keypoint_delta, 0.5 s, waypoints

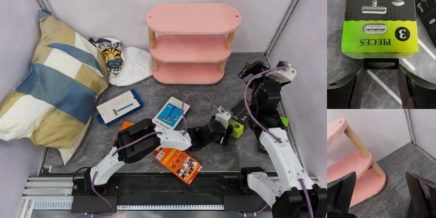R 334 627 532, 34 -1 94, 86 40 -31, 85. L 253 906 404, 72 45 52, 67 -27 -70, 51. Camera 944, -3 86 51, 100 3 0

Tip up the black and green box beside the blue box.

R500501500500500499500500499 L524481472480456561493497503
